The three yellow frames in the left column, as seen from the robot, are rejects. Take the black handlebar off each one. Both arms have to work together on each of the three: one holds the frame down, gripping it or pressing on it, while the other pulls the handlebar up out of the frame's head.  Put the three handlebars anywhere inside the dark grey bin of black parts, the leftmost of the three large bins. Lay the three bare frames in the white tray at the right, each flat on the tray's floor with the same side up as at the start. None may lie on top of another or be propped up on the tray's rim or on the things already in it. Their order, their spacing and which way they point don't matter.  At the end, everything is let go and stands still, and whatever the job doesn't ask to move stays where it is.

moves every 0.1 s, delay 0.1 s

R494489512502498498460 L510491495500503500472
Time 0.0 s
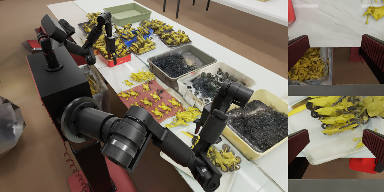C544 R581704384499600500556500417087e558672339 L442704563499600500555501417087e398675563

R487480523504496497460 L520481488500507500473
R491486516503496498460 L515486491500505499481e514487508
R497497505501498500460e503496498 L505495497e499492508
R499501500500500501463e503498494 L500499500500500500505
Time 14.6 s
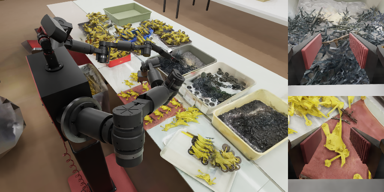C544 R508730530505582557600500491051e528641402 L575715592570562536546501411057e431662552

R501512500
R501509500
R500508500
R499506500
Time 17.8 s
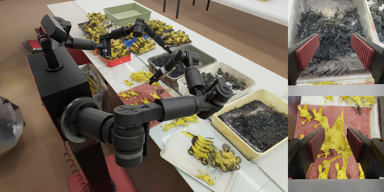C544 R519695490467583545580499560041e566630371 L552680568559574533551498414058e432653557

R512514477499493499490e505514486
R516518469498491499490e505517482
R519521461497490499490e506520479
R521523455497489500490e506522474
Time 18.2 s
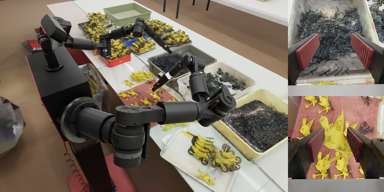C544 R526702478463585538571499571041e568636364 L552680568559574533551498414058e432653557

R524525449498487500490e506523470
R525525442498486500490e505522467
R525524437498485500490e504521465
R524522433498484501490e503520464
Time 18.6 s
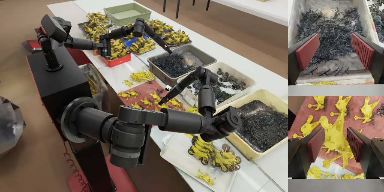C544 R536712455457586527552500586041e570645351 L552680568559574533551498414058e432653557

R523520430498484501490e501517463
R521519427499484501490e501515462
R520515429500484501490e500512462
R518512429499484502490e499509465
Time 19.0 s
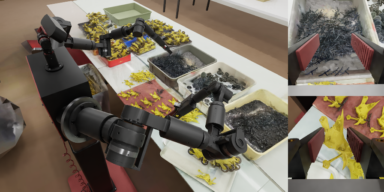C544 R545720425451586514527500596041e570651337 L552680568559574533551498414058e432653557

R515508432499484502490e498506468
R513505437500486502490e498504469
R510504443500488502490e498503471
R508502450499490502490e498502476
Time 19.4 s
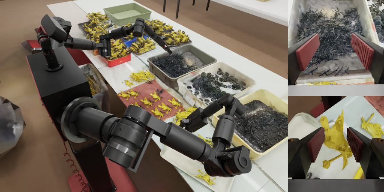C544 R550722399446584502504500600041e570653324 L552680568559574533551498414058e432653557

R506500460500491502490e498500482
R504499472500493501490e499500487
R502499483499497501490e499500493
R501500493e500500497
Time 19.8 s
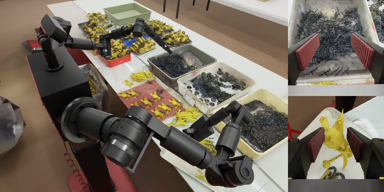C544 R552722386444583497493500600041e569654318 L552680568559574533551498414058e432653557

hold
hold
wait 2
R500506500
R500512500500499500490
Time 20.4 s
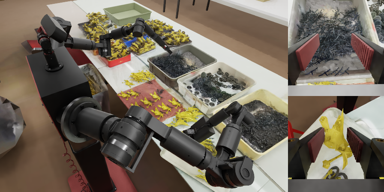C544 R552722386445583496493500600041e569654318 L552680568559574533551498414058e432653557

R500514499500498500490
R499514499
R499514499
R500515499500499500490
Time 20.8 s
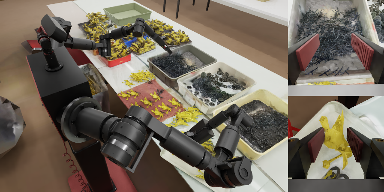C544 R552728385445583496491499600041e568656318 L552680568559574533551498414058e432653557

R500513499
R499512500
R500513500
R500510500
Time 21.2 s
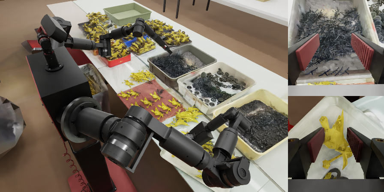C544 R552733385445583495490499599041e567657319 L552680568559574533551498414058e432653557

R500506500
R500503500500499500514
R500501500500499500510
R499500500500500500508
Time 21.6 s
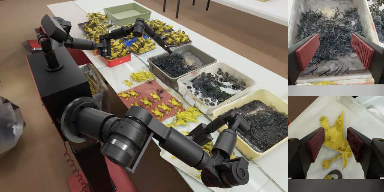C544 R552735385445583495490500599048e567658319 L552680568559574533551498414058e432653557

hold
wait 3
R498483503
R496466507
R490460520501508500460
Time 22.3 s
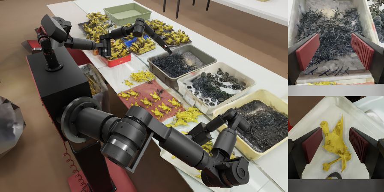C544 R551729386444583494490500600049e567657319 L552680568559574533551498414058e432653557

R484460532501516500460
R480461537502517501463
R478463537502518501483
R478463538502518500500
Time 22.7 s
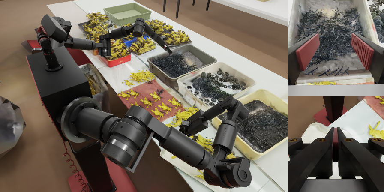C544 R543712401444582510518500598000e568656320 L552680568559574533551498414058e432653557

R478464538502517500500
R479464539502517500500
R478463539502517500500
R478463539502517500500
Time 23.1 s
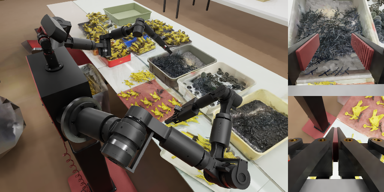C544 R534698417449582526545500589000e569656322 L552680568559574533551498414058e432653557

R478463539502517500500
R487478522502509500500
R496494506
hold
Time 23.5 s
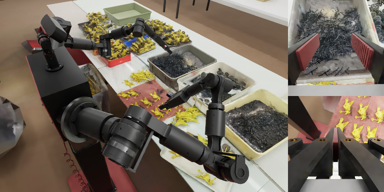C544 R528687427454581536558498581000e570655327 L552680568559574533551498414058e432653557

hold
R500502503500501500500e499502501
R500507513499505502500e497505506
R498514527498511503500e494510513
R496521540496515504500e491514521
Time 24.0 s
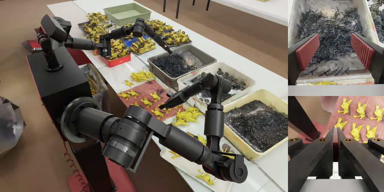C544 R528691432455581538565501576000e568658331 L552680568559574533551498414058e432653557

R492528549495517505500e488516528
R488533556495519505500e485517533
R482538559495519503500e482517537
R475540562495519502500e479515542
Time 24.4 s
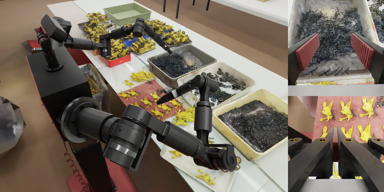C544 R525705455462581544584511553000e562664343 L552680568559574533551498414058e432653557

R469540561496518500500e476512544
R463537560498516499500e474509545
R459533557499513497500e473506545
R455527553501510495500e472502545
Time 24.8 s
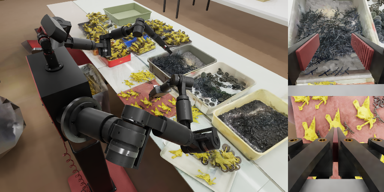C544 R511721480474583549595513528000e552668360 L552680568559574533551498414058e432653557

R452520549504508494500e472500540
R454512543506505494500e474497535
R457508535506503494500e476496530
R464503528506502495500e480496524
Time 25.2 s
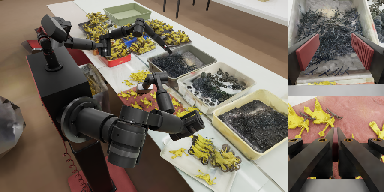C544 R494727499486581557598504517000e542668375 L552680568559574533551498414058e432653557

R472500521506500496500e485496517
R481499512504499498500e491498510
R492499504e496499505
hold
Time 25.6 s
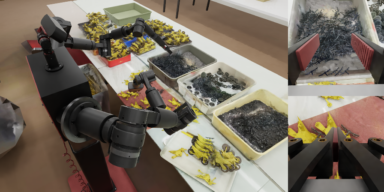C544 R486727504489578561598500517000e538667380 L552680568559574533551498414058e432653557

hold
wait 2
R498508503e496501502
R494522508500498500500e490505503
R494525508499497500500e489506503
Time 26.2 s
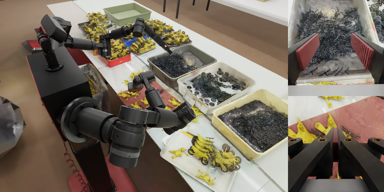C544 R485730507489578562598499519000e536667381 L552680568559574533551498414058e432653557

R496513504e494503502
R499503501
hold
hold
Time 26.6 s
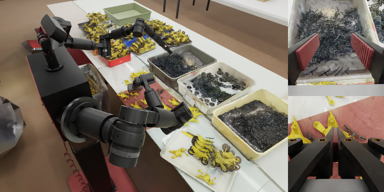C544 R484733508488578561598500520000e534668382 L552680568559574533551498414058e432654557

hold
L494510492497499502500e500503497
L478536471491496507500e500512491
L456566445484493514500e498523482
L434584423480491520500e496532475
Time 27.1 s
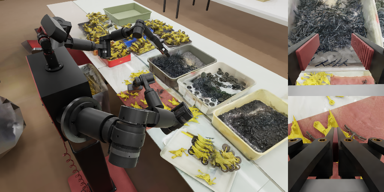C544 R484733508488578561598500520000e534668382 L543694558548584526558492419058e432659553

L415585412479490525500e493536470
L406573413481490526500e490536468
L408555423485492525500e488532470
L423536440490495520500e490525475
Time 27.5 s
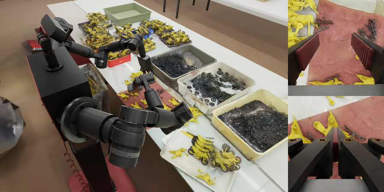C544 R484733508488578561598500520000e534668382 L505726524511599506573496432058e429671543

L452520463494497513500e493516483
L481508486498499505500e497506493
L496502497
hold
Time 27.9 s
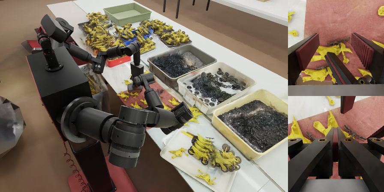C544 R484733508488578561598500520000e534668382 L493731514500600500575500434058e426677537

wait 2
L500505497e498502499
L499516492500501500500e495506496
L499518492e494507496
L499510495e497504498
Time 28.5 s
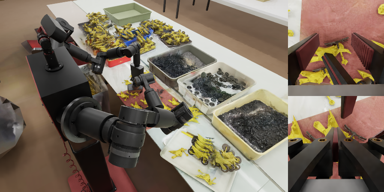C544 R484733508488578561598500520000e534668382 L493734512501600500575499434058e426678537

L500503499
hold
hold
hold
L500500500500500500480
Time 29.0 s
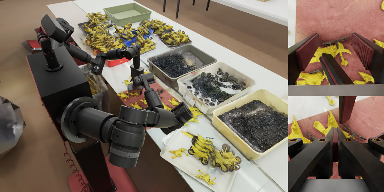C544 R484733508488578561598500520000e534668382 L493735511501600500575499434058e425678536

L500500500500501500480
L500500500500500500486
L500500500500500500489
L500500499500500500489
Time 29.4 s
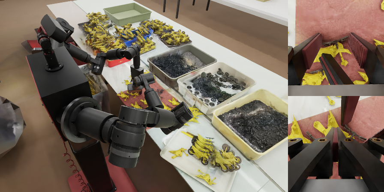C544 R484733508488578561598500520000e534668382 L493735511501600500575499434049e425678536

L500500500500500500489
L500497500
L500495500
L500492500
L499489500
R502500504 L502490504
R504500507 L505493507
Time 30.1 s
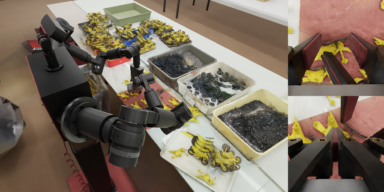C544 R484733509487578561598500520000e534668382 L493732511500600501574500433049e426677537

R504500505 L504496505
R503500505 L503497505
R504500506 L503496506
R504499506 L504496506
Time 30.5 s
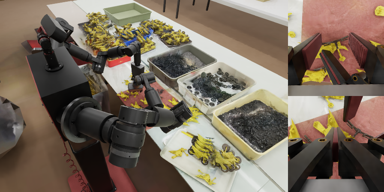C544 R485733511487578561598500520000e534667383 L494730514501600501574500433049e428675537

R502491503 L502482503
R500484501 L500469501
R500488501 L501479500
R500496501 L502493500
